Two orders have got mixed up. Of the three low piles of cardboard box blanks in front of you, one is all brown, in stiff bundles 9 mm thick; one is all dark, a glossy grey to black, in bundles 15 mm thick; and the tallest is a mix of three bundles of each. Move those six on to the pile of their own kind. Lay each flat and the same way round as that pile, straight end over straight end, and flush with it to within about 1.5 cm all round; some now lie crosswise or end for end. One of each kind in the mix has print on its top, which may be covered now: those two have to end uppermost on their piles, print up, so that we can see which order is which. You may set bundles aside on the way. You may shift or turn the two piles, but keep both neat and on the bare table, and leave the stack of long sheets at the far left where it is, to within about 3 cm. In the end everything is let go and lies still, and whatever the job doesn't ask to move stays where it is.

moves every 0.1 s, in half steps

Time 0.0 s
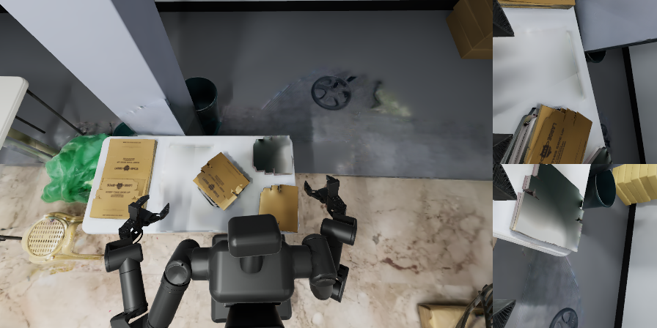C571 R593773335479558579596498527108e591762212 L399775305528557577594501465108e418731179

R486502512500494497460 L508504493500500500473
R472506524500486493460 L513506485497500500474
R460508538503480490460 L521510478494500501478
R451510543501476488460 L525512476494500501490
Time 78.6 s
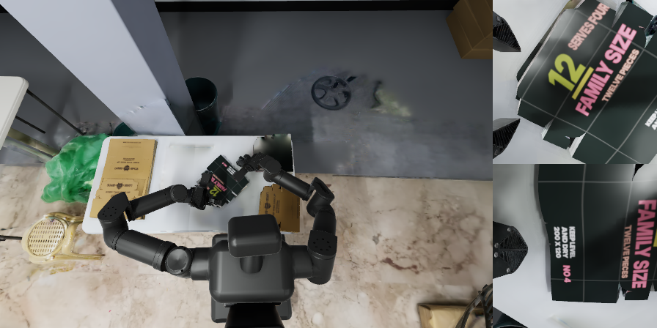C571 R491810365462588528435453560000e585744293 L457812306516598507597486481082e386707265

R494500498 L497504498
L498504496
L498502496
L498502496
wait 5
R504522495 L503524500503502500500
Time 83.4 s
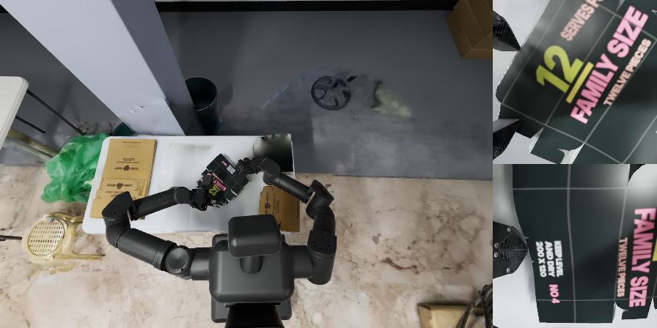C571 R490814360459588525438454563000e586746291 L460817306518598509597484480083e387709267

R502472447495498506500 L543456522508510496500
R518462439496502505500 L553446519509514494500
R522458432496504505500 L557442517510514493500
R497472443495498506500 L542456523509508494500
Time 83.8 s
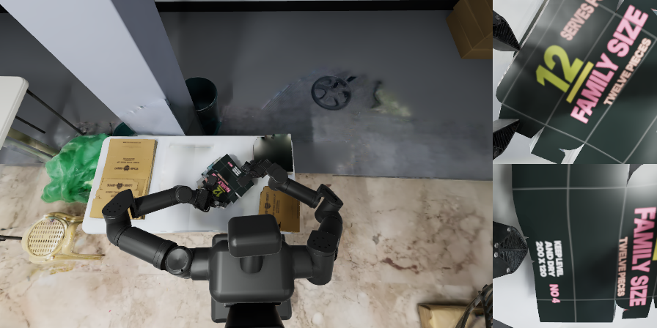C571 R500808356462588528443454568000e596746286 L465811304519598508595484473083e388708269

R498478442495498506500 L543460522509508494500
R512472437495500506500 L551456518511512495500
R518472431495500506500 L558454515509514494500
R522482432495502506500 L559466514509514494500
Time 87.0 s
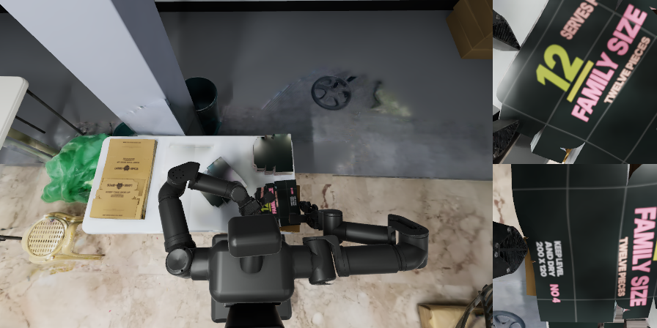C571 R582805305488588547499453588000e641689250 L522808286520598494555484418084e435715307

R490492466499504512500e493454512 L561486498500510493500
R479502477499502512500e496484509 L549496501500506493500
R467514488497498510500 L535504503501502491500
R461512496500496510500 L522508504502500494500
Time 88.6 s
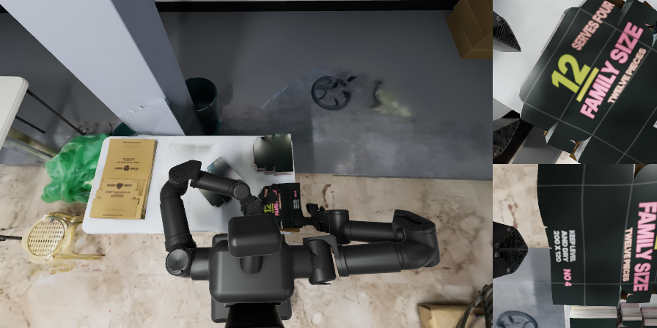C571 R589799302493588547500453588000e637674253 L521803286516599494553486416082e436713307

L503498500
hold
L503498500
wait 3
R486488522500492500500 L474506506499492502500
R471476546502484501500 L446512510499486502500
R471470553506486502500 L442514512499486502500
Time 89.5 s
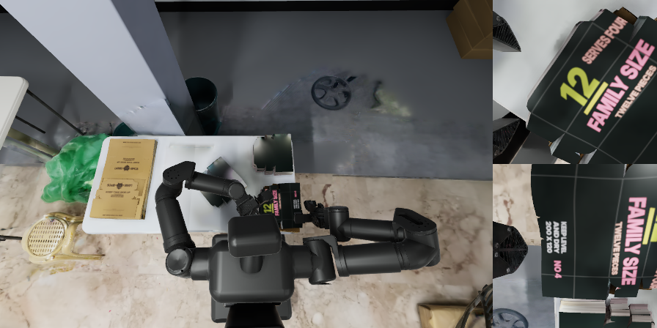C571 R585797306489588546495454588000e637673253 L515804287516599494558486419082e430714305

R470480555504486501500 L444514506496486502500
R462488559504484501500 L440514508497484500500
R458490564506484502500 L436516510497484500500
R458494558505484504500 L438514507497484500500
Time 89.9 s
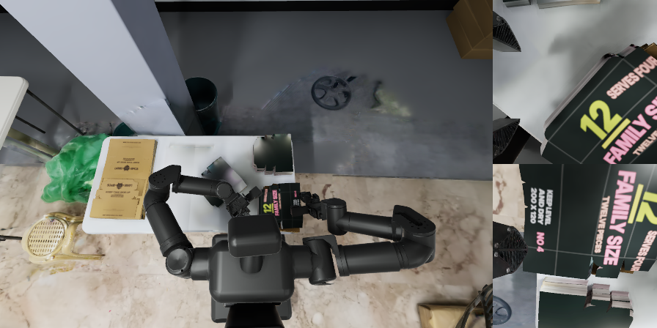C571 R578794318483587546485451586000e638679254 L503806289517598494566484426082e418714300

R453496557505486504500 L441514506499484502500
R453498555503486502500 L443514503499486502500
R449502552502488504500 L448512504497486500500
R448504551504488505500 L449512505497486500500
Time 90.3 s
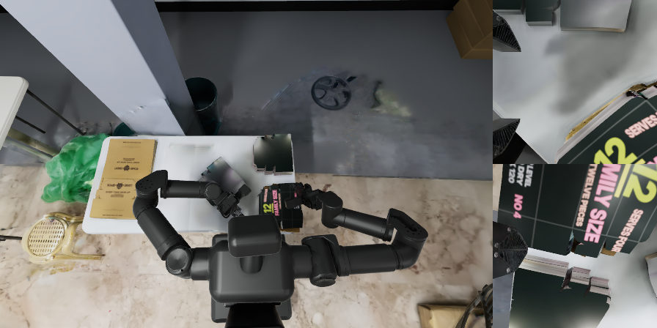C571 R568794328477586545474450582000e640697252 L492808291517598495573484434082e407713293

R454510543504494505500e471464598 L451512506499486502500
R436504550505492506500e452368685 L453510503499486502500
R440496565509486501500e442318725 L455510504500486500500
R438500571508484499500e429312733 L458510507500488500500
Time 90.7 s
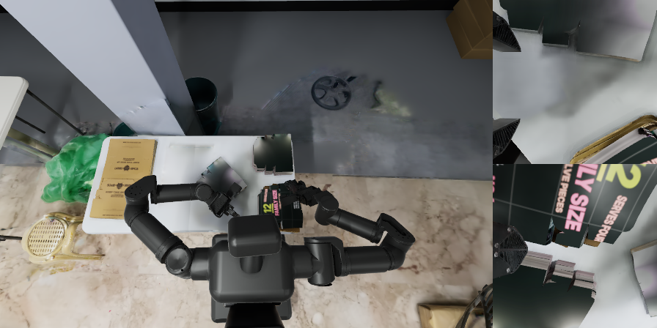C571 R560795332472585545474448582000e639712250 L484810292517598496579484440082e400712286

R425504576508482499500e415312742 L461510506499488502500e475486477
R414504581510480497500e402310750 L461510506499488502500
R414504581511478495500e391308747 L460508511502488501500
R414508581512476494500e382310740 L463506510500488500500
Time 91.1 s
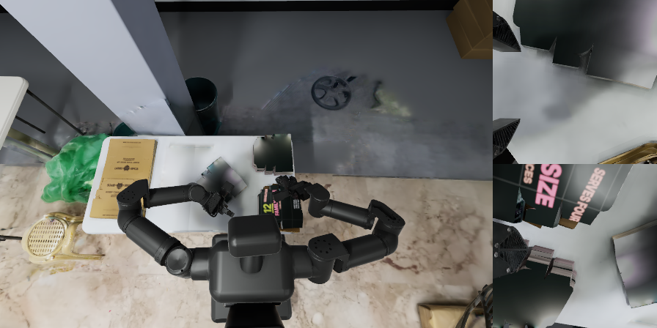C571 R545797338464582544471446579000e634711267 L476812294517598497584484448082e395710280

R420510583514478491500e373318724 L466506510500488500500
R435510582515480486500e372334699 L466508512502488501500
R458510588519482481500e377360662 L468508514502488501500
R474508593520486480500e391404616 L468508514500488500500
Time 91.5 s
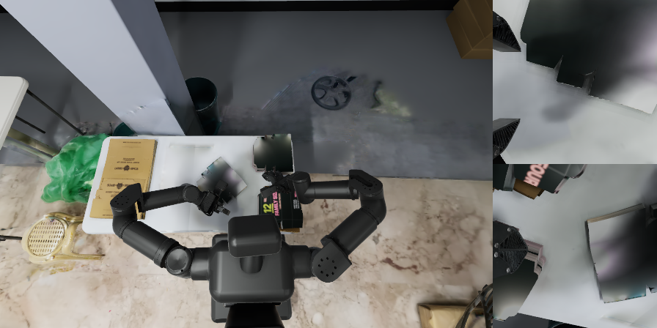C571 R529800348460581543462442572000e618697293 L470813296517598499588484455082e391709275

R465502568514488488500 L467508511500490500500
R440516525504490501500 L466508512502490501500
R431518519503490502500 L468506514502488501500
R431518519504490501500 L469506515502488501500
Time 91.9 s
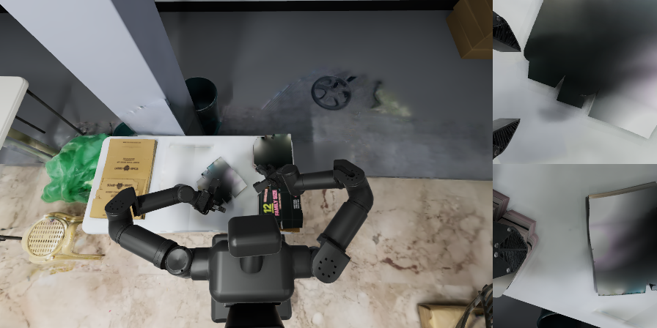C571 R518803355458579544455440566000e605696303 L464814298517598501591485461082e388708271

R431518519504490501500 L471506516502490501500
R428520517505490504500 L471506516502490501500
R431520517505492504500 L469506515502490501500
R436522513504492501500 L471504516502490501500
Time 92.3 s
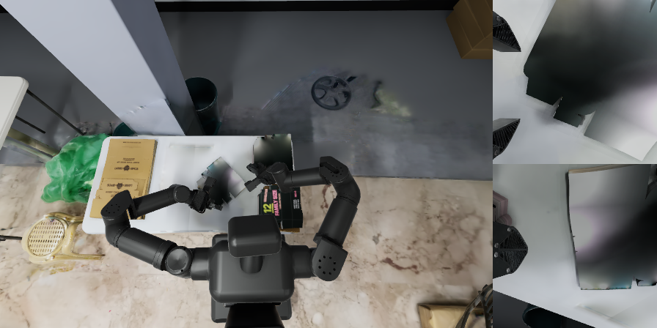C571 R505807359455578544452437562000e596700308 L458815301517599503593485467082e387708267

R443520510504492501500 L475504514502490501500
R451516509503494502500 L479504515502492501500
R462514507 L483502513
R471508506502496501500 L486502509502496501500
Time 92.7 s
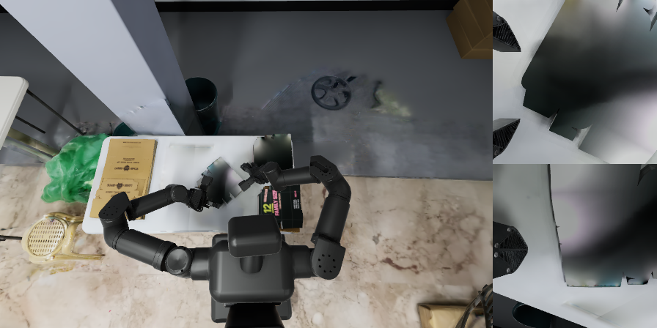C571 R496810360452576543451436559000e588704310 L455816303516599505595486471082e386707266

R475508504 L490502507
R481510506 L491502506500496500500
R483510500502498501500 L491502506
R487508501 L492500504
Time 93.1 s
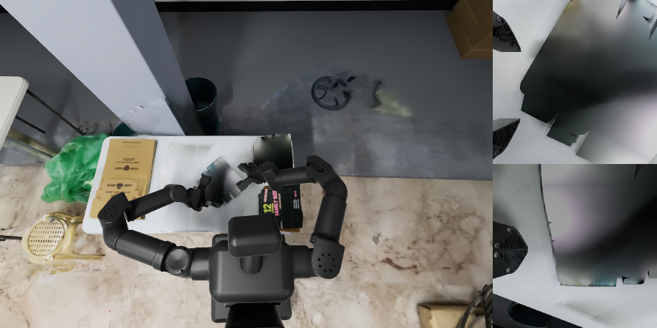C571 R493811361451576543450435558000e585706311 L453816304516599505595486473082e385707265

R489508502 L495500504
R488506503 L495500504502498501500
R486504502503498500500 L494500505
R488504503 L495500504
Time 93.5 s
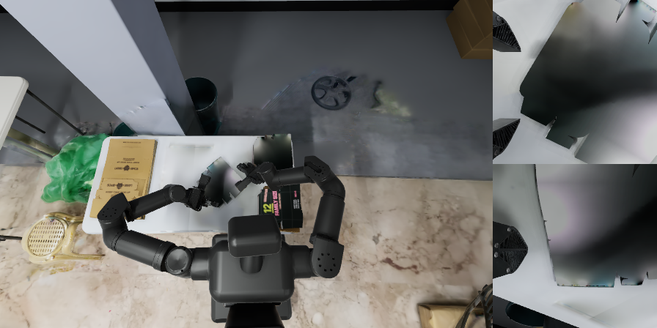C571 R491813361451576543449435557000e584707311 L453816304516599506595486474082e385707264

R492504501e500512497 L496500505
R496502502e504512498 L498500503
L498500503
hold
